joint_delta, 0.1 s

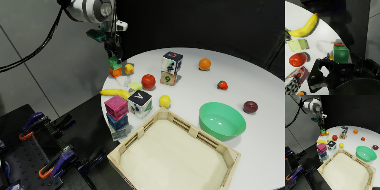R joints 11 42 5 -96 -5 137 28, 647 180 91, -2 -1 -100, 15 99 -2, 88. Camera 207 -422 474, 56 50 -66, 66 -75 -2

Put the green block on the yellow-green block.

R499493500480500528506500
